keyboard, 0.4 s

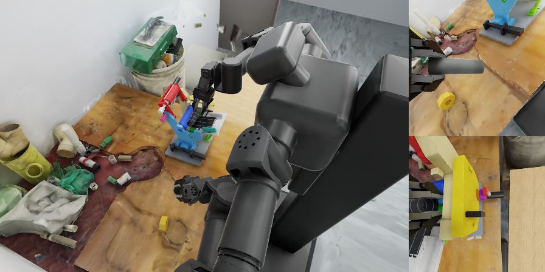R -28 861 753, -24 96 -14, 89 16 -43, 25. L -93 856 363, -49 82 31, 19 44 -88, 33. Camera 1028, 0 82 58, 100 0 0

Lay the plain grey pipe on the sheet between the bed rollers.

R> x1 L> a9 r9 w11 i8 q9 l12 x33
